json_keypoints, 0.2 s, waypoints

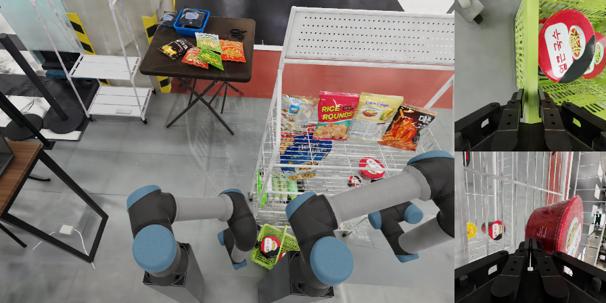R 492 -708 677, 82 6 -57, 57 5 82, 2. L 256 -134 188, -15 -35 -93, -36 -85 38, 17. Camera -165 48 1849, 56 2 -83, 6 -100 2
{"right": {"points": [394.1, -716.1, 745.8, 486.2, -709.0, 668.4, 498.5, -707.9, 686.2]}, "left": {"points": [273.9, -92.9, 299.7, 249.8, -150.2, 195.3, 263.0, -118.8, 181.5]}}

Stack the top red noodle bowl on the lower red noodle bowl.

{"right": {"points": [400.1, -714.6, 743.9, 492.1, -707.3, 666.4, 504.4, -706.3, 684.1]}, "left": {"points": [273.9, -92.9, 299.7, 252.8, -143.2, 192.3, 260.0, -125.9, 184.7]}}
